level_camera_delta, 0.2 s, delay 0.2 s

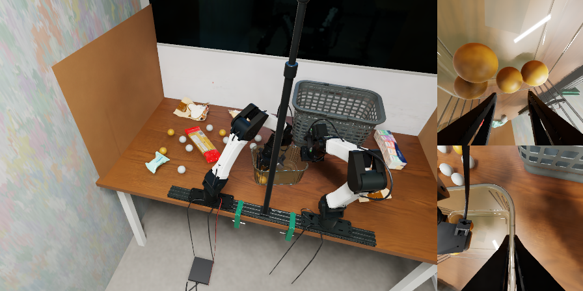R 413 900 898, -13 85 52, 99 13 3, 7. L 206 969 885, -35 91 -21, 3 -22 -98, 46. Camera 1022, 0 68 74, 100 0 0

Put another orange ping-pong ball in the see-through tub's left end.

R501503498498500500493 L515411533510489487514
